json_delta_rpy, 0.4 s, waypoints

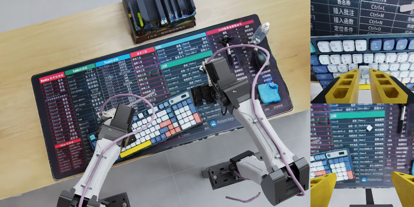R 271 -219 141, 31 0 -95, 0 -100 0, 94. L 219 116 44, 12 1 -99, 14 -99 1, 16. Camera 53 43 1223, 21 -7 -98, -28 -96 0

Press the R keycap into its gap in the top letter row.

{"right": {"position": {"x": -0.1, "y": 0.0, "z": -0.1}}, "left": {"position": {"x": -0.2, "y": 0.7, "z": -10.2}, "rotation": {"roll": 0.8, "pitch": 2.4, "yaw": 0.4}, "grip": 0.13}}
